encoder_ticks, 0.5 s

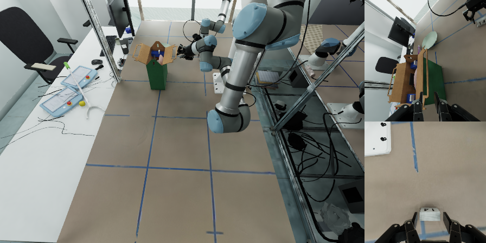R joints 16 -103 119 -51 101 -1, 225 -337 43, 3 20 -98, 99 -14 0, 62. L joints -23 -113 -124 -119 -74 29, 430 69 319, 60 -51 -61, -70 2 -71, 29. Camera 388 1115 996, 1 -56 -83, -100 -3 1
2233,879,3400,1469,3201,2036,62,1784,767,636,696,1203,2380,29

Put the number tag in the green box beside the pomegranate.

2228,887,3382,1484,3198,2039,20,1784,767,636,696,1203,2380,29
